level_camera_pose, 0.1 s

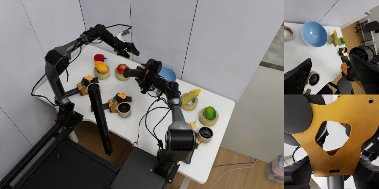R -1 783 779, -60 28 75, -40 71 -59, 73. L -49 807 943, 75 66 -4, 54 -66 -52, 96. Camera 1144, 0 77 63, 100 -1 0
R500696445440528575460571441073 L488702486575566496554434448096

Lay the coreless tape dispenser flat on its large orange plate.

R500696445440528575460571441040 L486696475581558490552422464097
